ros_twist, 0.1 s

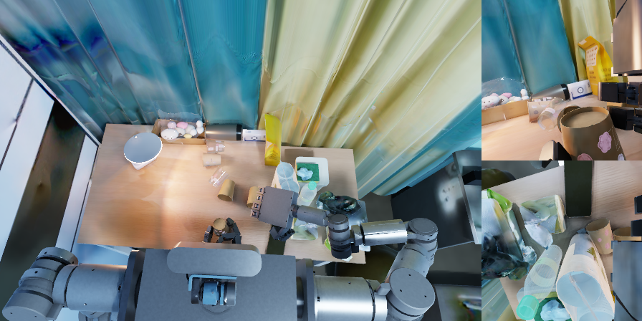R 263 -195 251, 1 -54 -84, -89 -40 24, 110, tips -103 -20 159, -171 -137 147, -149 -160 149, -51 -80 41, -35 -101 41. L 258 56 96, 96 26 -9, 27 -86 43, 60, tips -107 47 148, -131 114 146, -103 127 149, -47 84 40, -29 104 40. Camera 3 -43 1404, 40 1 -92, 5 -100 1

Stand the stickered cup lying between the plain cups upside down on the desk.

right_twist: {linear: {x: 0.000, y: 0.000, z: 0.000}, angular: {x: 0.00, y: 0.00, z: 0.00}}
right_gripper: {position: 0.109}
right_thumb: {thumb_x: 0.000, thumb_y: 0.000, thumb_z: 0.000}
right_index: {index_x: 0.000, index_y: 0.000, index_z: 0.000}
right_middle: {middle_x: 0.000, middle_y: 0.000, middle_z: 0.000}
right_ring: {ring_x: 0.000, ring_y: 0.000, ring_z: 0.000}
right_little: {little_x: 0.000, little_y: 0.000, little_z: 0.000}
left_twist: {linear: {x: 0.001, y: -0.001, z: -0.029}, angular: {x: 0.00, y: 0.00, z: 0.00}}
left_gripper: {position: 0.057}
left_thumb: {thumb_x: 0.000, thumb_y: 0.000, thumb_z: 0.000}
left_index: {index_x: 0.000, index_y: 0.000, index_z: 0.000}
left_middle: {middle_x: 0.000, middle_y: 0.000, middle_z: 0.000}
left_ring: {ring_x: 0.000, ring_y: 0.000, ring_z: 0.000}
left_little: {little_x: 0.000, little_y: 0.000, little_z: 0.000}
